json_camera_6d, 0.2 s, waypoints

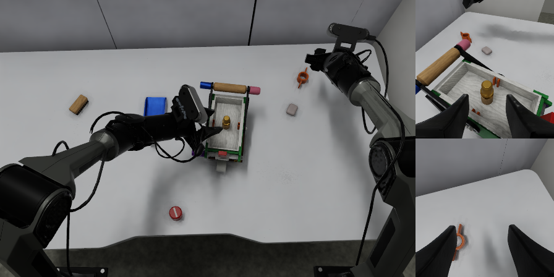R 326 -207 881, 20 -36 91, 96 24 -12, 56. L 12 -41 803, 80 -10 60, 38 85 -37, 43. Camera 853, -1 -40 -92
{"right": {"position": [0.326, -0.207, 0.881], "rotation": [0.171, -0.902, -0.396, 0.964, 0.236, -0.122], "gripper": 0.056}, "left": {"position": [0.012, -0.041, 0.803], "rotation": [0.469, -0.522, -0.713, 0.384, 0.847, -0.368], "gripper": 0.043}}

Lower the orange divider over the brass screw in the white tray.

{"right": {"position": [0.292, -0.191, 0.925], "rotation": [0.320, -0.918, -0.232, 0.920, 0.360, -0.156], "gripper": 0.056}, "left": {"position": [0.011, -0.040, 0.802], "rotation": [0.463, -0.516, -0.720, 0.388, 0.849, -0.359], "gripper": 0.042}}
